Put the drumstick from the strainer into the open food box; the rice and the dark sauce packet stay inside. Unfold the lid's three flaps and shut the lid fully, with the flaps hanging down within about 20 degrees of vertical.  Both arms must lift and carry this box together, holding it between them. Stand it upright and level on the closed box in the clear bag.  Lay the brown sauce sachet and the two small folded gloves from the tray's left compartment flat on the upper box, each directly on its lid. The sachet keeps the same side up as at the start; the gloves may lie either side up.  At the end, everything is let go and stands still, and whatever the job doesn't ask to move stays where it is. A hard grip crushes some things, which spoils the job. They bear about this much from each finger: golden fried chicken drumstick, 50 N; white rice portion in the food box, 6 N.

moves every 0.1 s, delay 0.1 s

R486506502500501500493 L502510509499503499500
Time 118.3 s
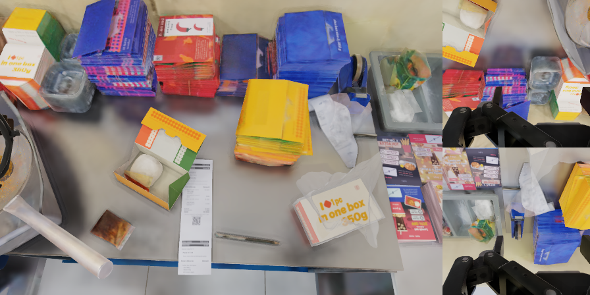C565 R591593297503587549400501504089e569549148 L407596301500590544400499503088e418548154

R473512503500502501493 L504520517497506498500
R460516505500504501493 L505529526496508497500
R462514505500503502500 L507526526497508497500
R460515505501503503492 L509528529496509497493
R458515506501504503493 L510528531496510497493
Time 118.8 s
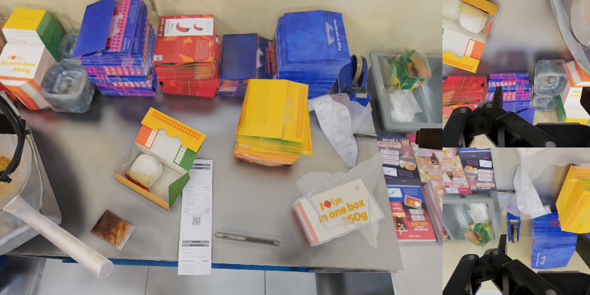C565 R582598298505588547400503506081e569549148 L407604306503591541400500508088e416542160

R454517507501504504494 L511528533496511496493
R461514506500503503500 L509520529497509496500
R460515507500503503493 L509520531497508496500
R458516507500504504493 L509521532497509496500
R453518508500504504493 L510524535497510495500
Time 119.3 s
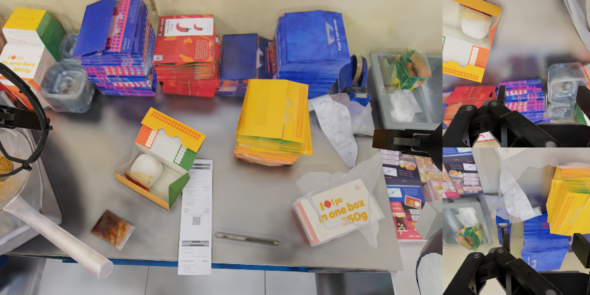C565 R569603300507588548401502511070e569548149 L409615314509593536402503518081e411533173

R461515507500503504500 L508520530497508496500
R460516507499503504492 L508522532497508496492
R458517507499504504492 L508523534496509496492
R453518507499504504493 L509526536496510496493
R459515506499503504500 L507521532497508497500
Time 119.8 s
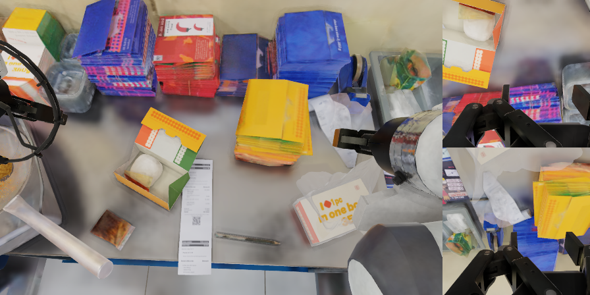C565 R555609302508588548401501515059e568544153 L412624322517594530404508528073e407527190

R458514507499503504493 L506523533497508498500
R456513508499503504493 L507524535497508497500
R450514509499504504494 L507527537497509497500
R457512508499503504500 L505522532498507497500
R455513508498503504493 L505524534498508498492
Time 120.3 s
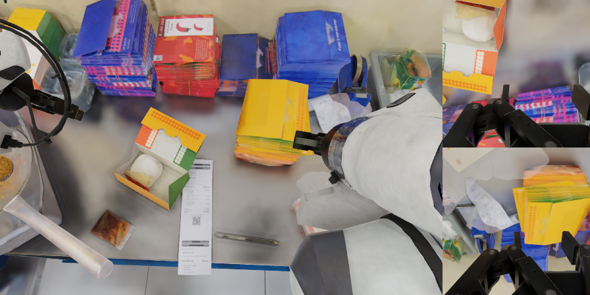C565 R542615304509587548402500519052e565539159 L415634330523595522408514537073e408523208

R455514509498504505493 L506525535497508498492
R451515510498505505493 L506527537497509498493
R460512510499504504500 L505523531497508499500
R460513511498504504493 L505525532496508498500
R458514511498505504493 L506526532496509497500
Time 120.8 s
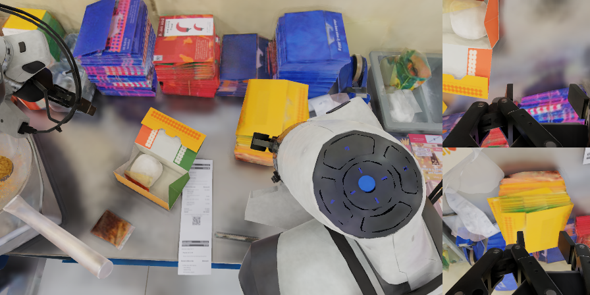C565 R527621305509588547403498523044e561534167 L417644340527595517412517544066e414523227

R454515511498505504494 L506528535496510497500
R460512510499504504500 L505523530496508498500
R459513511499504503492 L503515523497505499500
R459513512499504503492 L503506515499503499500
R454515512499505503493 L504498509
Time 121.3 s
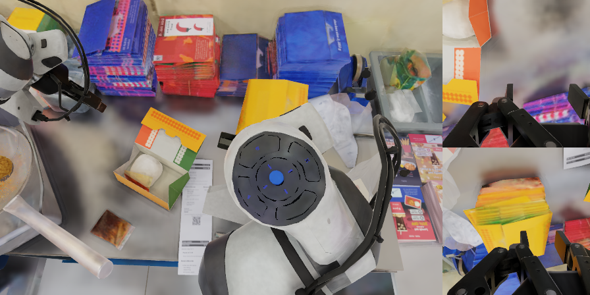C565 R515627307509588547404496527037e555531175 L418653347529595510416521550066e423527243

R462511512499504502500 L506494506501501497500
R461512513499504502493 L506493504501501497500
R460512513499504502493 L506494503501501497500
R455515513499504502494 L505495503
R462511512499503502500 L503496501
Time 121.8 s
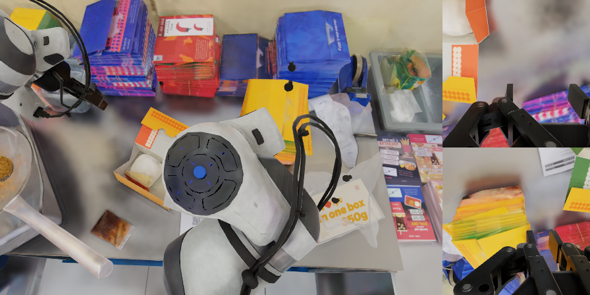C565 R500633309511588546406495532022e546530185 L418654349530595509417521551066e424528245

R460511512499503503493 L502498500
R458511513499503503493
R454513512500504503493
R462510511500503502500e479505526
R461509511500503502493
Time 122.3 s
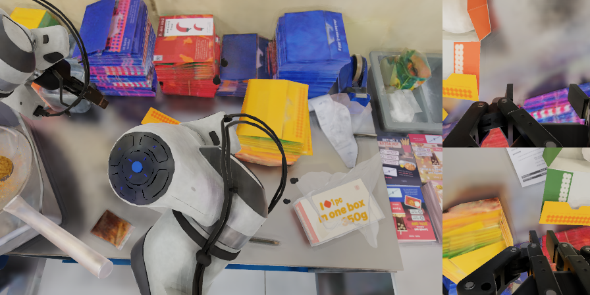C565 R486640311511589544407493536015e539530196 L419653350531595509417522552066e424528245

R460509512500504502493
R456511511500505502494
R465508510500504501500
R466511511500505500492
R465514512501506499492
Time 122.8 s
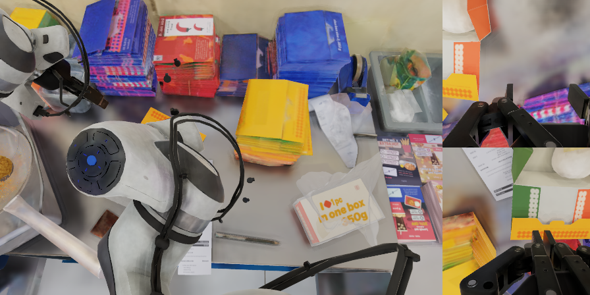C565 R471645313509590543408491538008e531534204 L419653350531595509417522552066e424528245

R464517514502507499493
R471516515503506498500
R480520518504505497500
R488522519503504496500e462531496
R492522519503504497500
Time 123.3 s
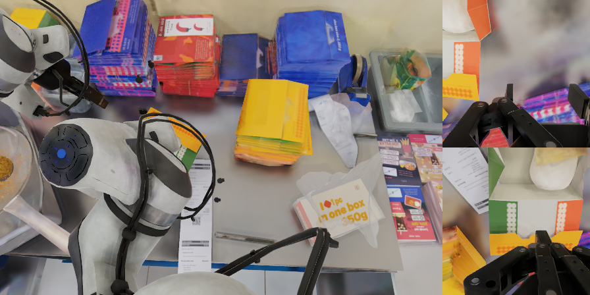C565 R461650315509591541410490542000e523539207 L419653350531595509417522552066e424528245

R493519519503502497500
R493516518503501498500
R492513516
R492511515
R492510515
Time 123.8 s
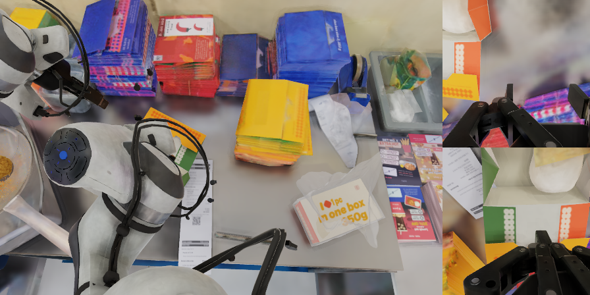C565 R461656318512590542411491545000e517544208 L419653349531595509417522552066e424528245

R492510515
R492509515
R493507514
R493505512
R494504511
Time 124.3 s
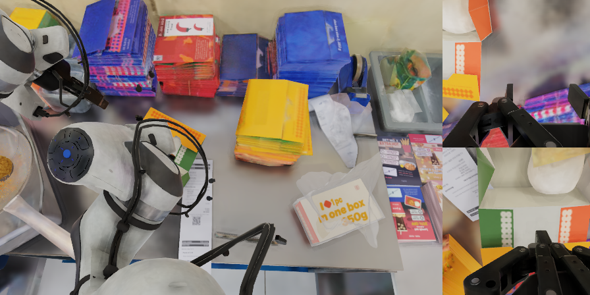C565 R460659320512590542411491545000e515546209 L419653349531595509417522552066e424528245

R494503510
R494502510
R494502510
R495502510
R497502508
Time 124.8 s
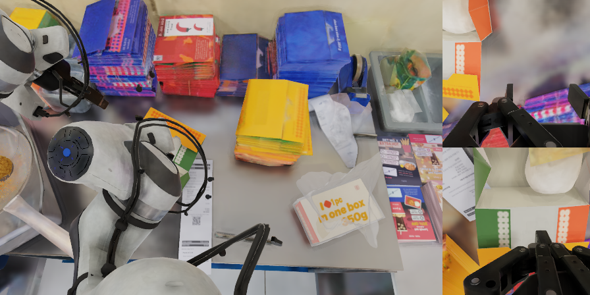C565 R459659321511590542411490544000e514547209 L419653349531595509417522552066e424528245

R498501505
hold
hold
R501498498
R501498498
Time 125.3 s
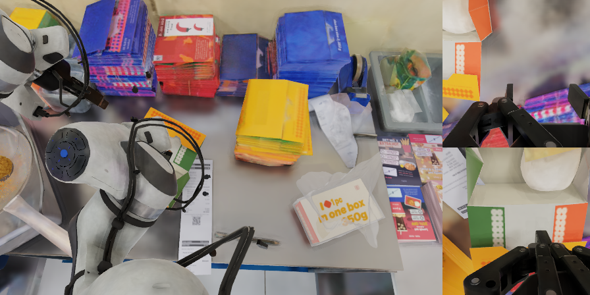C565 R458660323512589544411491544000e511550209 L419653349531595509417522552066e424528245

R502498498
R502498498
R502498498
R501498497
R501499497
R501499497
R501499497
R501499497
R501499497
R501499497
R502500497
R502501497
R503502497
R502501498
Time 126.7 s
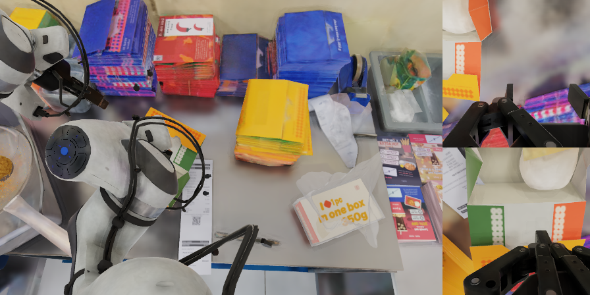C565 R458659323512589544411490544000e512549209 L419653349531595509417522552066e424528245

R501501498
hold
hold
hold
hold
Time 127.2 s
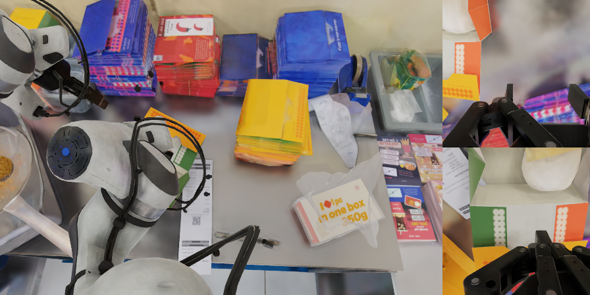C565 R459660322512589543411490544000e512549209 L419653349531595510417522552066e424528245

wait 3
R502507504
R504514507
R505521510
R505525514
R504523516
R502520516
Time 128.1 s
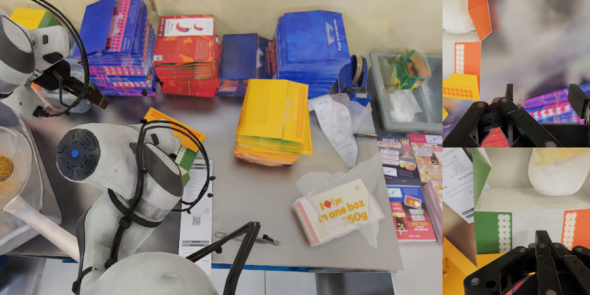C565 R461664322512590542411491544000e512549210 L419653349531595510417522552066e424528245

R500518515
R499517515
R499514516
R500511517
R500509519
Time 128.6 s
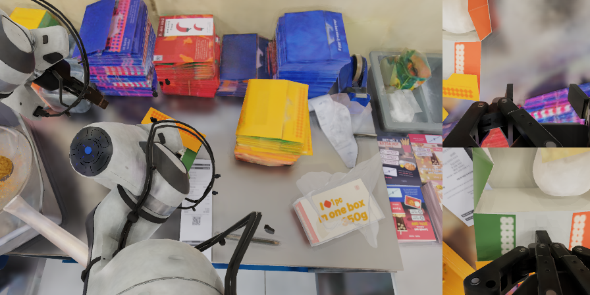C565 R463667324512590541411491544000e511550213 L419653349531595510417522552066e424528245

R500507519
R500506519
R499506519
R499505519
R498504519
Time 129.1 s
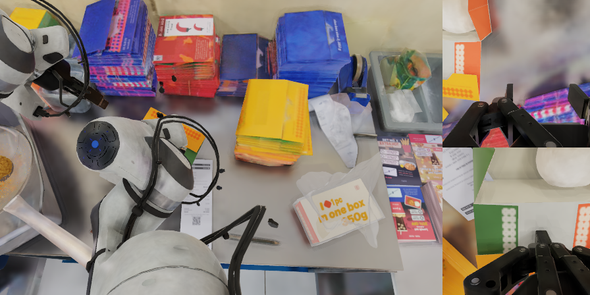C565 R465667327512590542411491544000e511550214 L419653349531595510417522552066e424528245

R497501518
R496498517
R495495517
R496492517
R498489519
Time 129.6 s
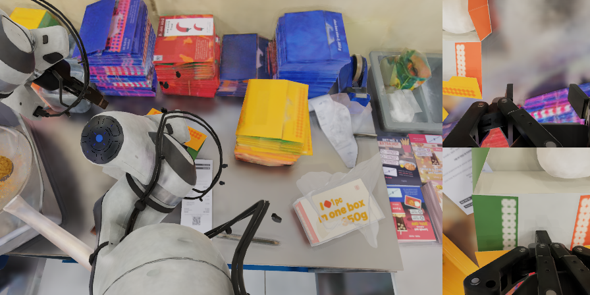C565 R466666329512590542411491544000e511550215 L419653349531595510417522552066e424528245

R499488519
R501487520
R502487520
R502488518
R502489517
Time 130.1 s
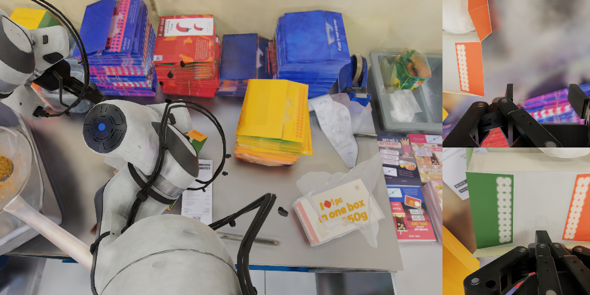C565 R467662334512589544411490544000e512549216 L419653349531595509417522552066e424528245

R501490515
R501491515e497504505
R499493512e496505504 L513503494
R498495509 L526506487
R496498507 L526505486
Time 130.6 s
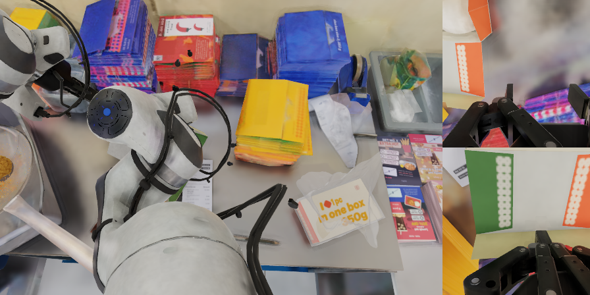C565 R469659337511589544411490544000e513549217 L419653349531595509417522552066e424528245

R492496496 L534504482
R488493486 L538502479
R488493486 L530499482
R495496480497501503518 L534499480
R504501476495501506518 L536500479
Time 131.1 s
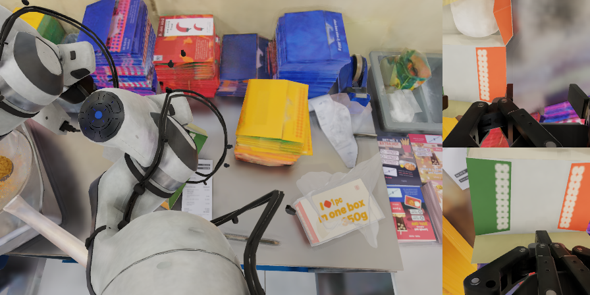C565 R467658334511589544410491542001e513548216 L431657343530595509417521552066e425527242

R508503481495502506516 L529499482
R515507477494500509525 L531501481
R516509474493499511522 L529501482
R513509477494498510520 L524500486
R513509477494498511528 L520503488
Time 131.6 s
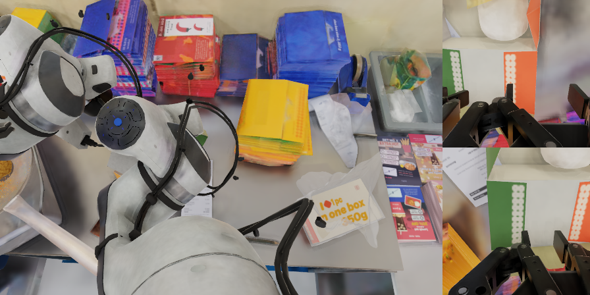C565 R470660326505592538411487543037e519543215 L441660337530595509418521552066e425525238

R510508480494498511521 L516504491
R508508483494498510520 L513506493
R507505488495499508506 L512505495501498498500
R503505494497500506500 L510506497501498497500
R500505498499500505500 L508507499501498498500
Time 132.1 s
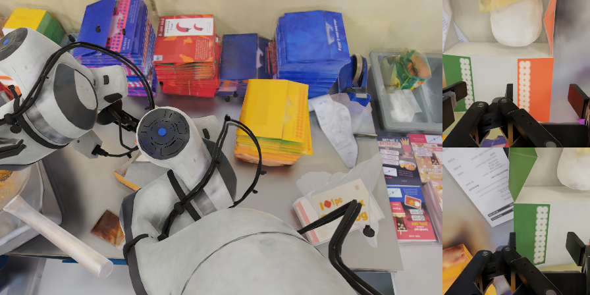C565 R475664319496595532411482542062e526537218 L445662333529595509418520553066e426525238

R498507500500500503500 L506509500
R498509502 L505511501
R498509503 L505513502
R498509504 L504514502
R498507506 L504512503
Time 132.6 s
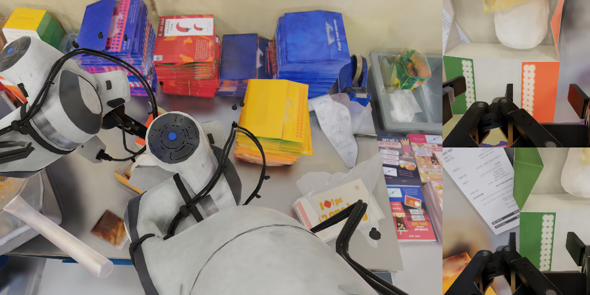C565 R475666316493595530411480542062e528536219 L447664332530595510417521552066e427526238

R498506507 L503509503
R498504508 L503505504
R498503508 L503503505
R498503508 L504502505
R498503508 L504502505
